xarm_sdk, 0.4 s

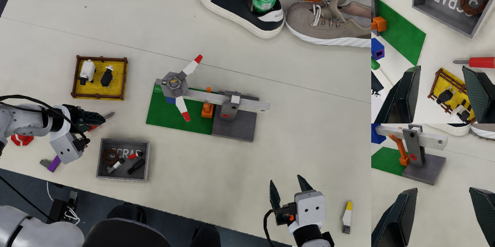R 247 -226 151, 83 43 -36, 46 -89 -1, 54. L 269 206 110, 31 -49 -81, -38 72 -58, 44. Camera 79 -60 947, 28 8 -96, 27 -96 0
right.set_servo_cartesian([247.4, -226.3, 150.7, -177.9, -68.8, 25.2])
right.set_gripper_position(559)
left.set_servo_cartesian([268.8, 206.3, 109.6, -144.6, 2.3, -150.7])
left.set_gripper_position(455)

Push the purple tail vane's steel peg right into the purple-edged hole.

right.set_servo_cartesian([247.4, -226.0, 150.7, -177.8, -68.8, 25.1])
right.set_gripper_position(562)
left.set_servo_cartesian([234.8, 242.8, 94.3, -155.9, 8.9, -165.9])
left.set_gripper_position(459)
